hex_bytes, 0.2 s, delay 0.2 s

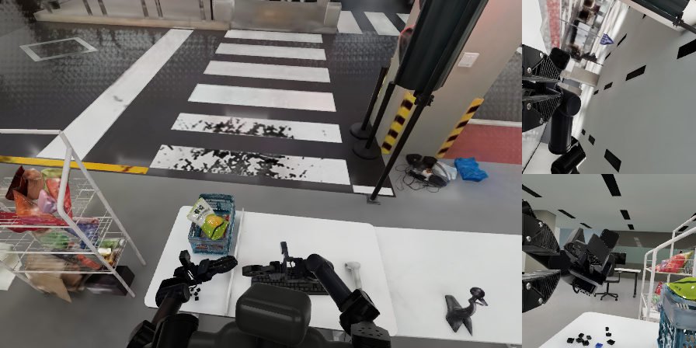R -51 1113 477, -100 1 -4, 0 100 9, 17. L -106 1082 506, 93 -33 14, 3 -33 -94, 15. Camera 1332, 1 72 69, 100 -2 0

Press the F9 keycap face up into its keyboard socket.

82F7EA84B7FE7F78E5CFB7BF83882E79F7FE8E6FFF
